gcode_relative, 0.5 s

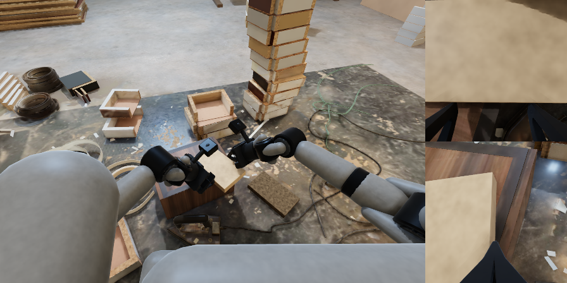R 531 3 178, 39 58 -72, 67 -71 -21, 0. L 455 91 170, 37 -41 -83, -74 -68 1, 69. Base. Camera 65 61 740, 69 0 -72, 0 -100 -1

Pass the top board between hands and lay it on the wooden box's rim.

T1 G91 G1 X5.6 Y-8.2 Z-4.0 A-1.4 B-0.9 C-1.2 S0.0
T2 G91 G1 X-6.2 Y7.8 Z-10.8 A1.2 B1.8 C0.5 S69.7
